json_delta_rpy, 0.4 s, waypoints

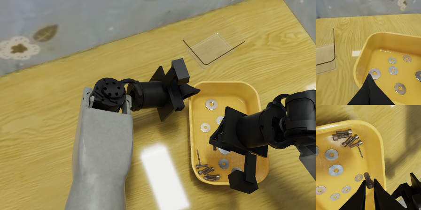R 349 -79 94, 31 35 -88, 58 66 47, 12. L 471 -108 75, -21 -89 -40, -97 24 -1, 0. Camera 263 109 662, 35 -20 -92, -50 -87 0

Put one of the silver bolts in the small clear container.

{"right": {"position": {"x": 20.6, "y": -17.3, "z": 7.5}, "rotation": {"roll": 2.6, "pitch": 0.9, "yaw": -4.3}, "grip": 0.06}, "left": {"position": {"x": -3.2, "y": 2.7, "z": -11.6}, "rotation": {"roll": 1.6, "pitch": 0.7, "yaw": 0.9}}}
